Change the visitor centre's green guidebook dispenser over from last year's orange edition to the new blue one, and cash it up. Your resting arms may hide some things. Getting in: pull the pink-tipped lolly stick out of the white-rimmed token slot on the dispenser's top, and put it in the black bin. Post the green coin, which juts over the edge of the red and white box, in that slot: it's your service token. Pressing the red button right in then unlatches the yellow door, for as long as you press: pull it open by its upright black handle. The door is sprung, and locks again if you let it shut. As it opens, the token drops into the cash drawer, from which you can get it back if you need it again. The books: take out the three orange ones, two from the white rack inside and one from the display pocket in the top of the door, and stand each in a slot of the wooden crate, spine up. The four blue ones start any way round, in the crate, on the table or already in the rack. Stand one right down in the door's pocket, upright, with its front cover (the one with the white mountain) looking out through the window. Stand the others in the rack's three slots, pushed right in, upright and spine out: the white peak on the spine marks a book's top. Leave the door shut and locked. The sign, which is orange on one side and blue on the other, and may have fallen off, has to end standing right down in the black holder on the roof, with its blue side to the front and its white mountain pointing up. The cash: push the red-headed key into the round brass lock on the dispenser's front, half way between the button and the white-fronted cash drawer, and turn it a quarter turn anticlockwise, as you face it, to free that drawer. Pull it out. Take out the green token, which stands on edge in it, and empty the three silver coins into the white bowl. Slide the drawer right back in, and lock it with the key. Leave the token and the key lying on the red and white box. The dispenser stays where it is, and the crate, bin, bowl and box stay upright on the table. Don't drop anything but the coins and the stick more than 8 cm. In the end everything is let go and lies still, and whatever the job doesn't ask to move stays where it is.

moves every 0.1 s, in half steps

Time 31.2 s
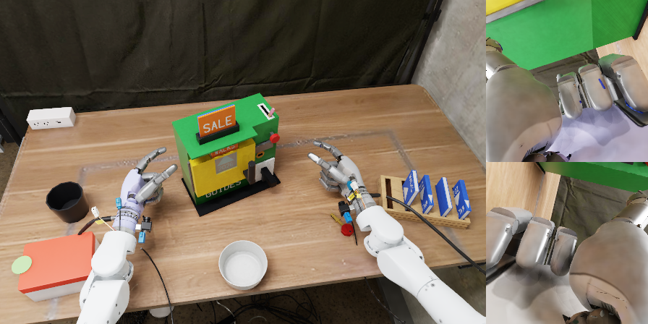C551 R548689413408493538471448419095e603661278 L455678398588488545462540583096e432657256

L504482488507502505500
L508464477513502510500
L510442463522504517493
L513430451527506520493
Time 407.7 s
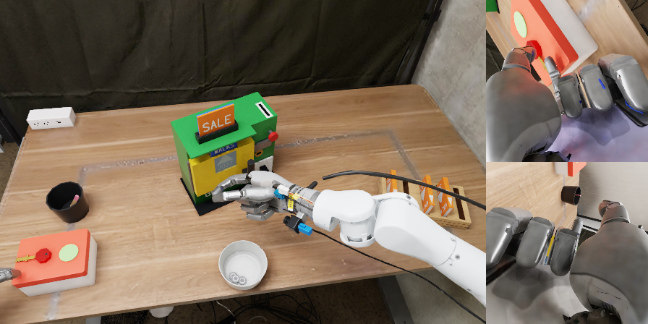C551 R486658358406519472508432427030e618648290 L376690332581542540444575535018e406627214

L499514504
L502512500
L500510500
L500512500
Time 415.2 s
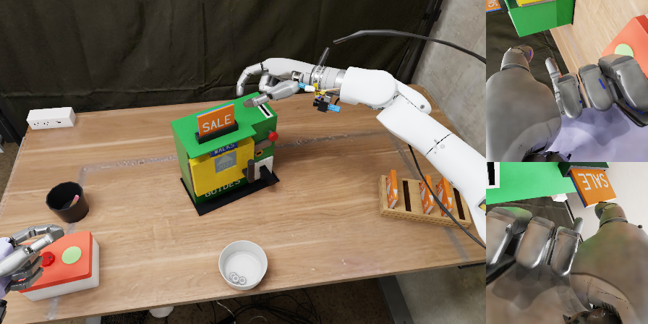C551 R501634408427563474534500406023e608625320 L410658339585517549452564560025e421638200

R493520509506494487500 L542478514509500497500
R493520509506494487500 L549476513509502495500
R493514507505494491500 L539484510507502497500
R493512505505496493500 L529488508506502499500e516518504
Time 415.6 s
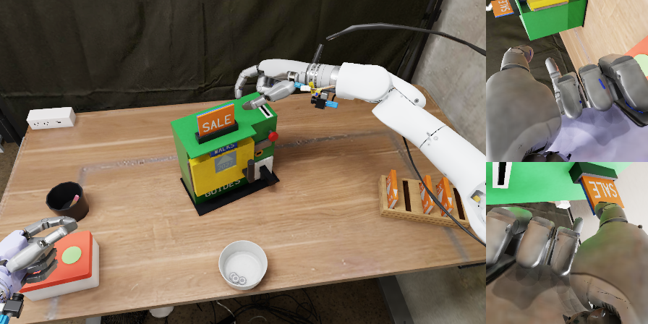C551 R500638410433569474537501407023e605623323 L417654341586513550454562564025e423641199

R490514500 L523488508e514518504
R486512496 L519490507505500497500
R485512494 L517490507
R485512492 L515492506
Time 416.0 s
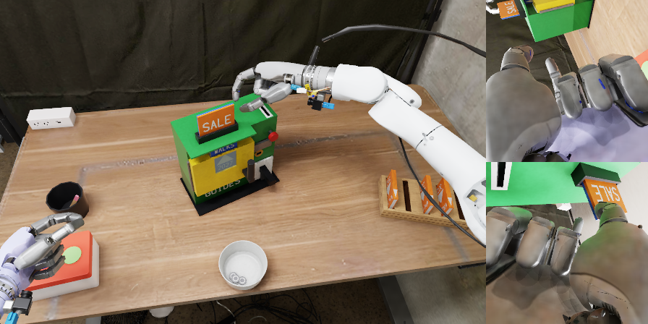C551 R499640410434570475538502407023e604623323 L420652342586511550454561565025e426643200

R485514492 L518490505504502499500
R485514492 L516492504
R489512494 L514494504
R493508495 L508496503
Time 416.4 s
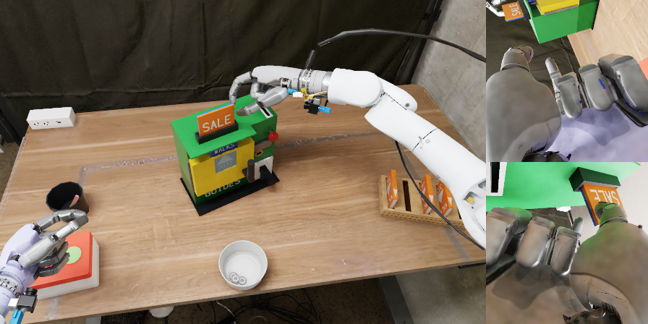C551 R497642410434570474538502407023e603624323 L423651343586510550455560566025e426644200

R494504497 L504498503
R496502497
R496502497
R496502497
R496502497
R496502497
R496502497
hold
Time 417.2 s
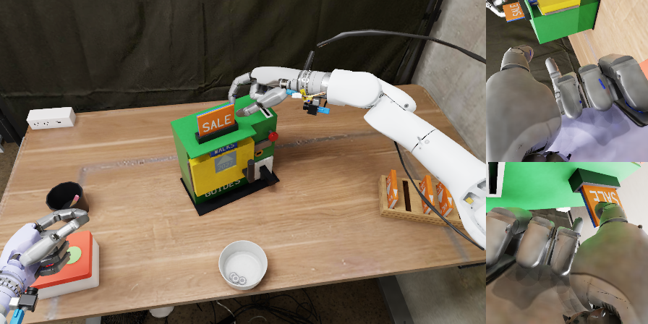C551 R497642409434570474538502407023e603624323 L423651343586510550455560566025e426644200

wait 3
R491510495500498498500
R481522491
R475528488
R477530489500498502500
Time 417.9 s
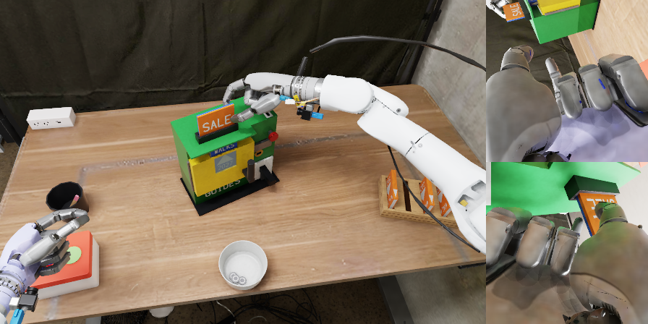C551 R493646408434571474539502408023e601625323 L423651343586510549455560566025e426644200

R489520492500498502478
R498510498500500500478
R504502503
hold
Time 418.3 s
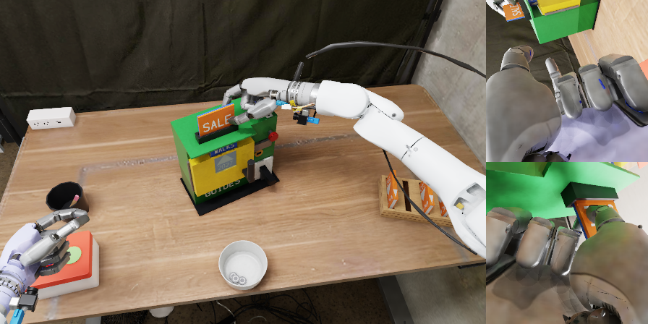C551 R491648407434570473540502408004e601626323 L423651343586510549455560566025e426644200

R504500501
R504476501
R504452501
R500430498510498500499
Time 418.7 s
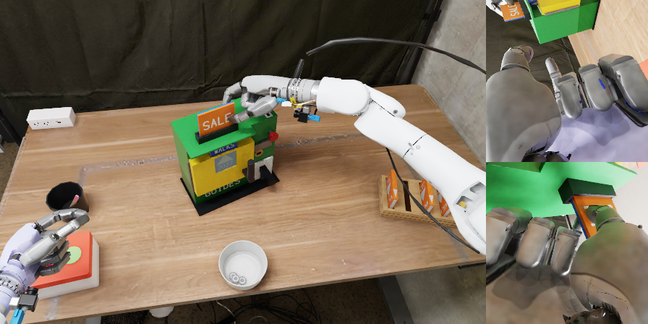C551 R492644406435571474539502408004e602625323 L423651343586510549455560566025e426644200

R499418496520496501499
R494436487532494501500
R493458481538492502500
R490472470538490502500
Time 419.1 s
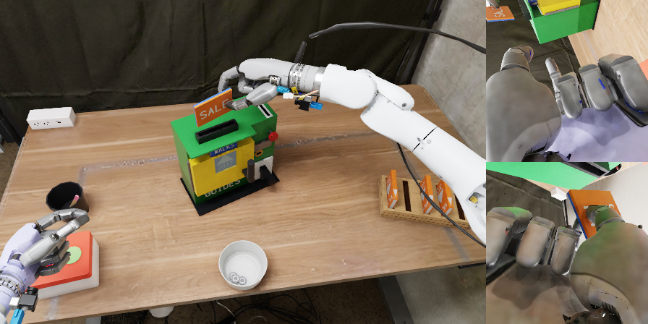C551 R490633404436575488543523413004e606623322 L423651343586510549455560566025e426644200

R492482471538492500500
R493484467538490500500 L512500512499504494500
R493484465538490502500 L523500524498510488500
R493486465538490502500 L536498542495518479500
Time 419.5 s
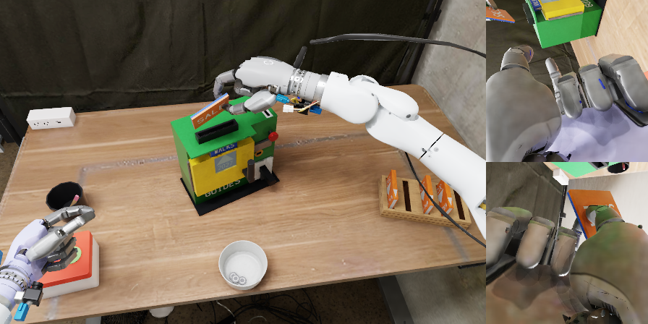C551 R489629398436576506548546426004e609624320 L426651346589505545463564567025e424645205

R495488463536490499500 L543496553492520474500
R498486461536488499500 L550492558490522474500
R497486463536488501500 L550488556492524474500
R499490478522494501500 L531490537496514483500
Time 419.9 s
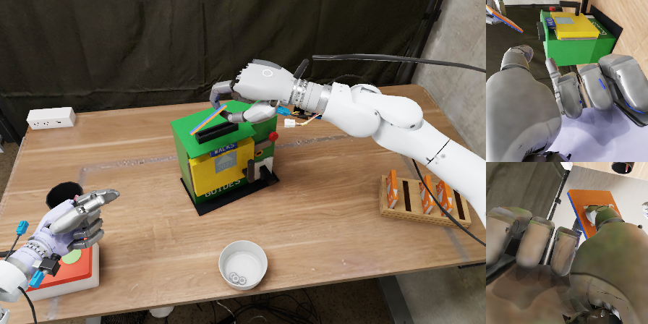C551 R487628391435573520553563443004e613624318 L436650356595491531485573567025e417645220

R502490476522494501500 L531490537492514483500
R502488470532490501500 L544490545487520476500
R502486462536486499500 L553482552488524472500
R504486462536488499500 L553478550488524472500
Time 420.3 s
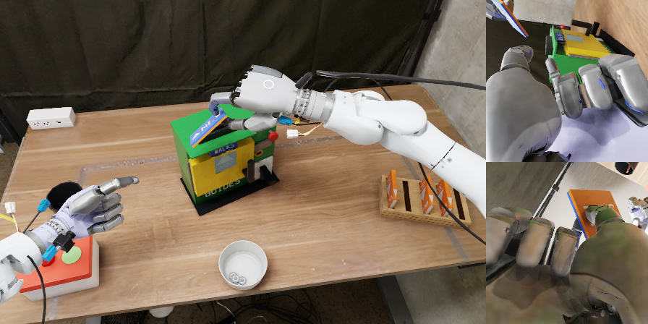C551 R488626384433567532557574463004e615624316 L445648364595476519508579561025e414645235

R505484464538488502500e512506488 L554476546486524474500
R506484462538486502500e510506489 L554474544486524474500
R508484463536486501500 L554470542486522474500
R510482463536486499500 L555468539484522473500
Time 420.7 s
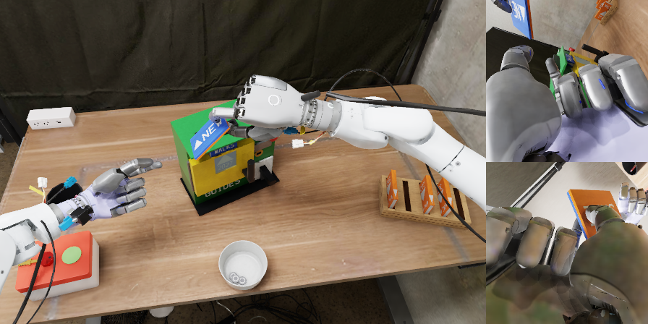C551 R489623377430557542559580490004e617625314 L455644371591459507533582548025e413643252

R510484463536486499500 L558464533484524471500
R507484465535486499500 L556464531484522473500
R505490479520492499500 L535476521490512484500
R506490485516492500500 L532476513494510489500
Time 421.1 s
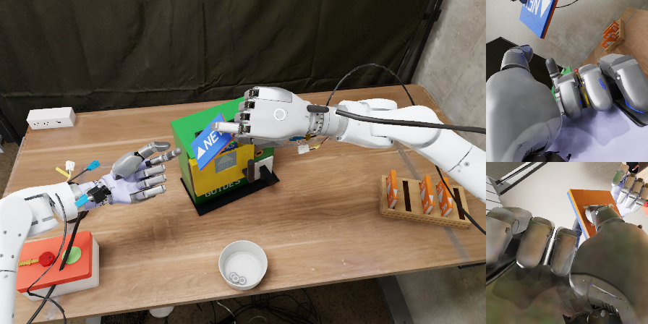C551 R490622371426548547559580511004e620623313 L464638376584446501550579535025e415640265

R506490485518492501500 L533478507492512487500e497478532
R506488485518492501500 L536476505490512486500e495476532
R506488489514496500500 L523490508493508493500
R505490495510498500500 L518492501497504495500
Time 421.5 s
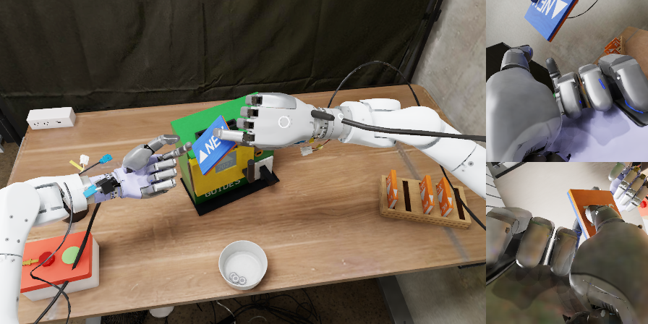C551 R490621368424543548559578523004e621623313 L470635377580440499558577527025e415637270

R505492497508498501500 L517490496
R502494498 L515490494e489490492
R502494498504498501500 L513492494e483486491
R502496498506498499500 L513500494
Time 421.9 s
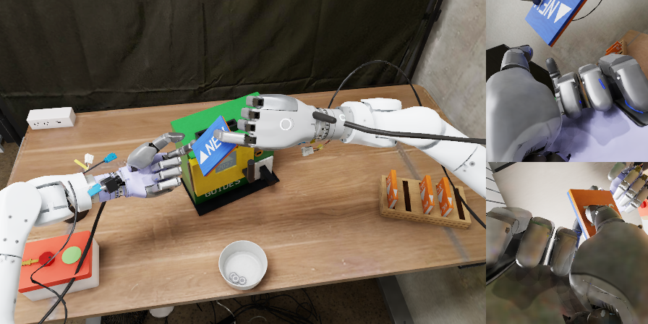C551 R491620367423541549558577526004e621622312 L473632376579439499559576527025e414636269

R504496499 L515496494500502502500
R504494499504498501500 L511496494
R502494498 L507496497
R502496502 L502496498e492492497
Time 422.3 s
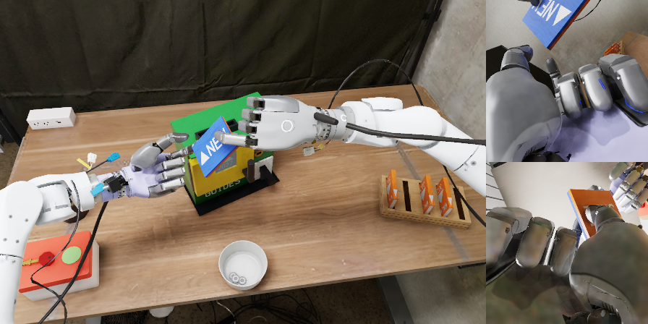C551 R491620366422540548558576529004e621622312 L474632375579439498559576526025e414636269

R501496504 Le492492497
R501496504
R501496504
R502496502
R502498502
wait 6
L515492492501498496500
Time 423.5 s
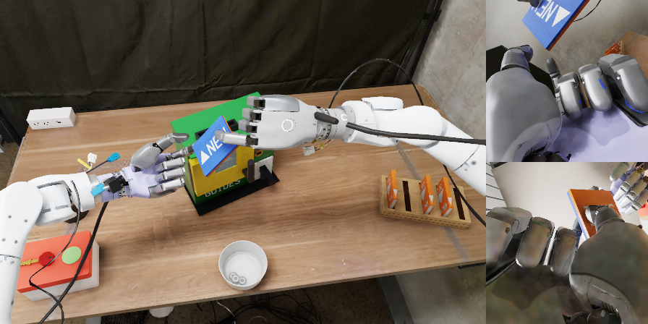C551 R491620366423540549558576529004e621622312 L475631375580439498559576526025e413636268

L530482486503498494500
L537478479505498493500
L535478479505498495500e498512471
L520486485503498496474e495502481
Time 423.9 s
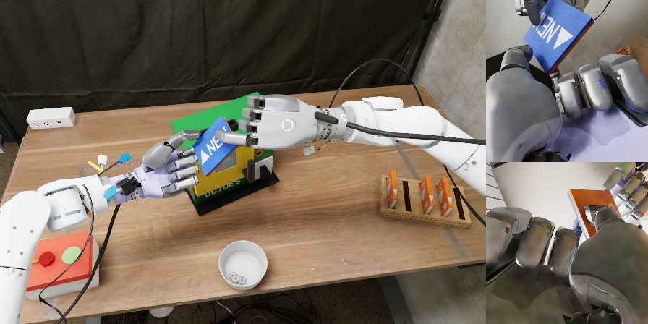C551 R491620366422540549558576529004e621622312 L481626372577436498561573530016e414639264

L507502493500500500474
L500506498
L500506498
L500506498
R500498502500502500529 L500504498
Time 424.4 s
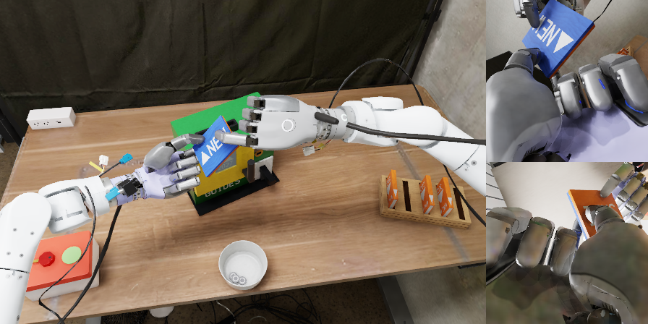C551 R491620366423540549558576529007e621622312 L482626371577436498561573530006e413639263

R500498502500502500529 L500504498
R500500500500500500516 L500504498
R499502494 L500504498
R499502494 L500504498
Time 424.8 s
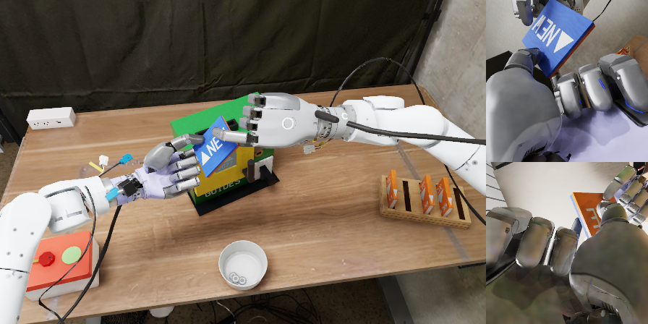C551 R491619367423540550558576528027e622622312 L482627371577436498561573530006e413639263

R499502496
R499502496
R513494484
R524488475
R528488476
R515496482
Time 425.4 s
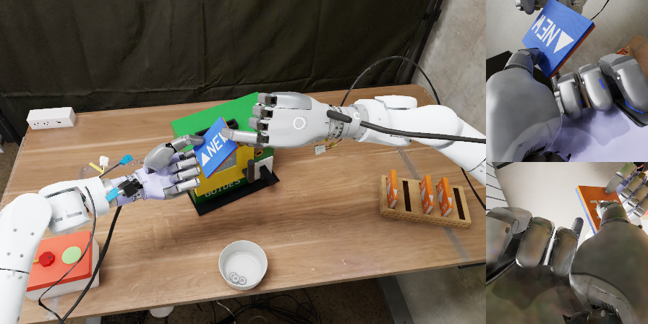C551 R496617365423540550558576528027e625620310 L482627371577436498561573530006e413639263

R513496482
R513494482
R513494484
R511496483 Le490490499
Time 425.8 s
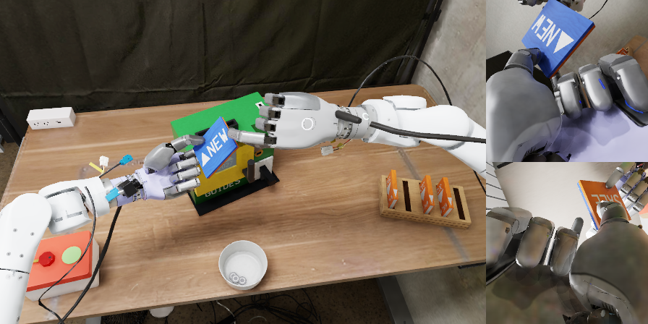C551 R499616363423540550558576528027e628618308 L482627371577436498561573530006e413638263

R510496485 Le490490499
R510496485
R508496485 L502494500
R506498487 L500494502
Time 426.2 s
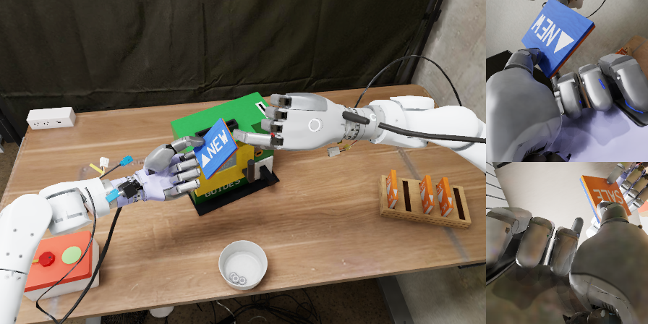C551 R501615361423540550558576528027e630617306 L482628371577436498561573529006e412637263

R501500492 L500496502
R499500494
R499500494
R499500494
R499502494
R497502493
R497502493
R497502493
R497502493
R497502493
R499500496
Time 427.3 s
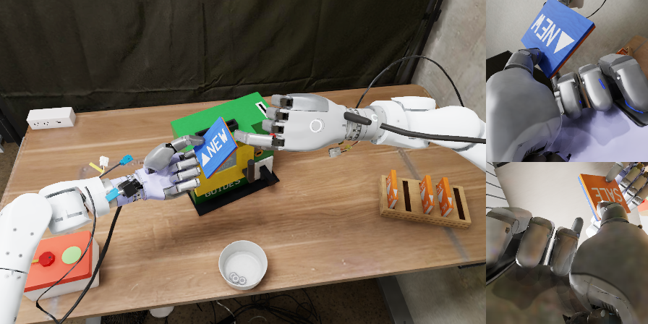C551 R501614360423540549558576529027e630617306 L482627371577436498561573530005e412637263

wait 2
L497500510505496507498
L493500519510492512498
R509498505493500503500 L490496529515488518498
R518496513485502506500 L489496535521484523498
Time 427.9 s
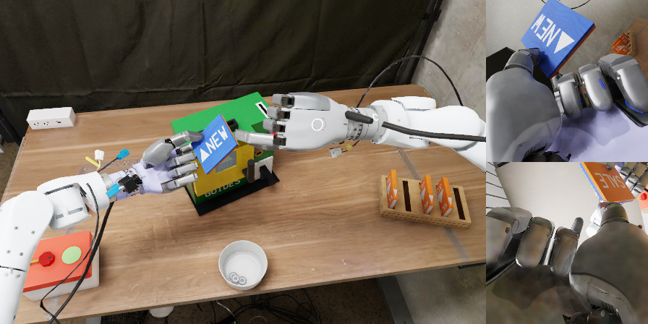C551 R502614360422540548556578526027e630617305 L481628376583445499551576539005e412637263

R532496527474506508500 L490492539524484526498
R542496533468508511500 L494492538524484528498
R549496538466508513500 L499492536524484528498
R551498538466508513500 L503492535524484528498
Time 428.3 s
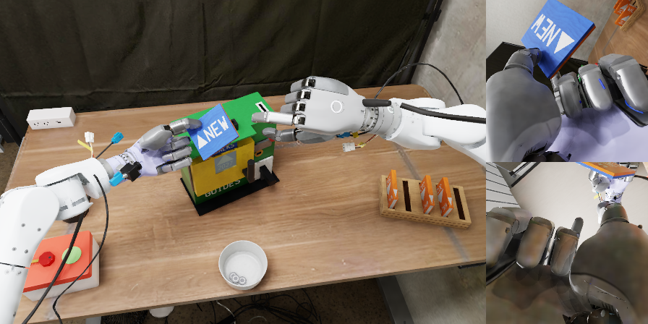C551 R509611366420543541549587505027e632617303 L479627384593463502529576558005e411636264

R553498540465508515500 L505492533524484528498
R553498538465508515500 L509492532524486526498
R555502539463508515500 L510492528526486526498
R555504537463508515500 L512494528524484526498
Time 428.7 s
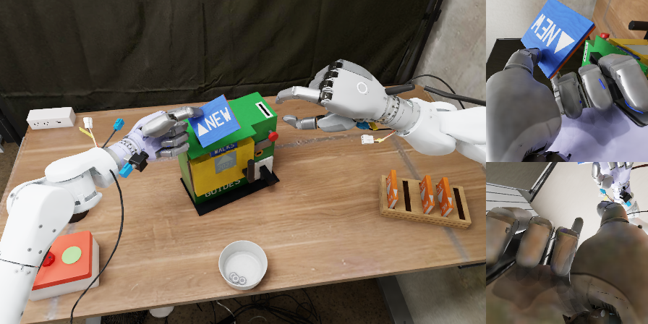C551 R520609373416542534538591480027e634617301 L479626392598481509506568573005e412636264

R557508537465508515500 L513494524524484526498
R557510537465508515500 L513498522524486528498
R559510537463508517500 L511498520524486528498
R561512535465508517500 L511496520524486526498
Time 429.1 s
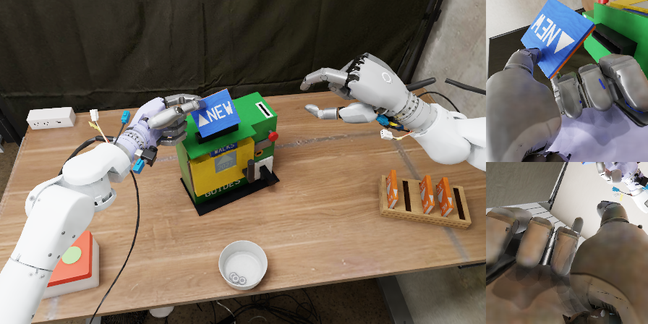C551 R531608380412538527524587456027e635617298 L480625397598499519484553583005e413637265

R564516534465508517500e505514482 L512494516524486526498
R564516534465506517500e503516482 L512496514524484526498
R566514532467506519500 L512498512524484526498
R568514532467508519500 L513502510524486526498e500500502
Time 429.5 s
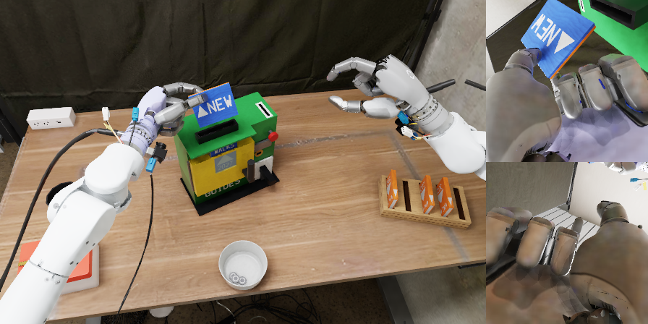C551 R544609386408531522509576435027e636618295 L480624401594513532465532588005e414639265

R568524530467508517500 L511510508522486526498e500500500
R565526528469508518500 L509510505520486525498
R542520516478504511500 L508508501514492516498
R535520511483504508500 L508510499512494512498
